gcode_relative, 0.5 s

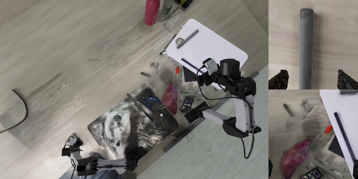R 280 -363 571, 46 -1 -89, -1 -100 0, 94. L 347 745 42, 34 17 -93, 15 -98 -12, 56. Camera 374 56 1330, 6 -4 -100, -56 -83 0

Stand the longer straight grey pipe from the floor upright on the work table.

T2 G91 G1 X1.5 Y5.8 Z-11.9 A0.1 B-0.6 C-0.5 S55.1
